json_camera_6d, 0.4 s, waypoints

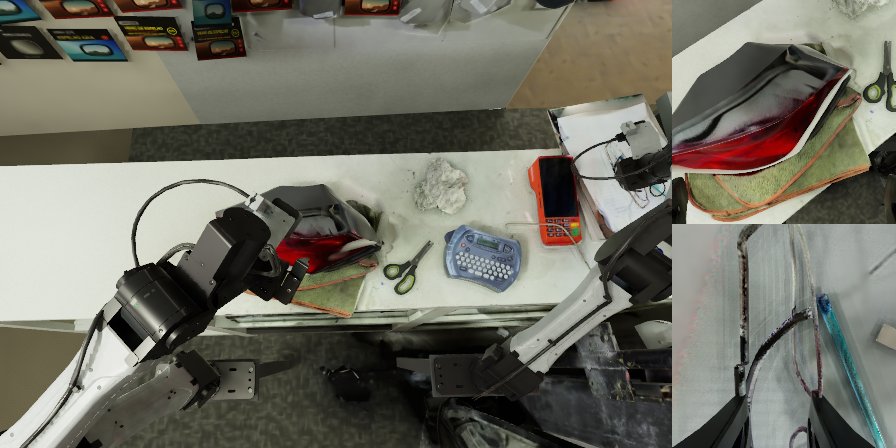R 646 -111 898, 16 0 99, 94 -30 -16, 31. L -92 35 629, 34 -23 91, 83 53 -18, 98. Camera 890, -1 -31 -95
{"right": {"position": [0.646, -0.111, 0.898], "rotation": [-0.297, -0.953, 0.052, 0.941, -0.302, -0.155], "gripper": 0.031}, "left": {"position": [-0.092, 0.035, 0.629], "rotation": [0.439, -0.819, -0.369, 0.832, 0.526, -0.177], "gripper": 0.098}}

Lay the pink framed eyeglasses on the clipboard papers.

{"right": {"position": [0.640, -0.107, 0.909], "rotation": [-0.312, -0.949, 0.044, 0.942, -0.315, -0.118], "gripper": 0.020}, "left": {"position": [-0.092, 0.035, 0.629], "rotation": [0.439, -0.819, -0.370, 0.832, 0.526, -0.176], "gripper": 0.098}}
